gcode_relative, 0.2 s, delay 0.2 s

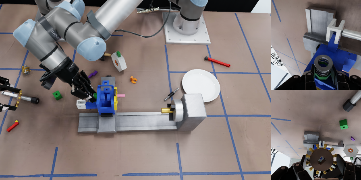R 562 -360 170, -2 82 -57, -99 -8 -8, 68. L 529 -104 135, 34 58 -74, -90 -2 -43, 34. Camera 869 17 792, -49 6 -87, 2 100 5

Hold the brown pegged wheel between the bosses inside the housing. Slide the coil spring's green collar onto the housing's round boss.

T1 G91 G1 X0.0 Y0.0 Z0.0 A0.0 B0.0 C0.0 S28.3
T2 G91 G1 X0.0 Y0.0 Z0.0 A0.0 B0.0 C0.0 S4.8
